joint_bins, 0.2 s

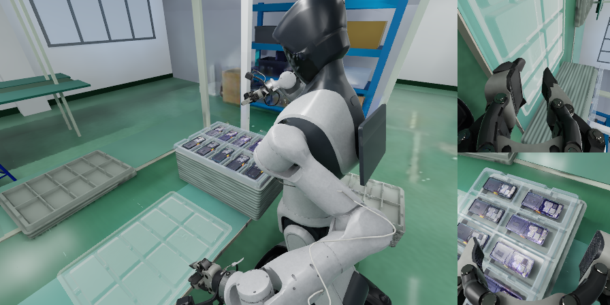R joints -35 -43 68 -132 -22 30 76, 438 -118 389, 70 53 -48, 53 -84 -14, 121. L joints 143 -99 -157 -112 -24 -4 -60, 69 530 118, 87 9 -49, 50 -10 86, 19. Camera -245 710 764, 58 -61 -54, -73 -69 0

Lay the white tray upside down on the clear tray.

151 134 109 129 138 146 121 255 125 127 131 139 126 126 128 37
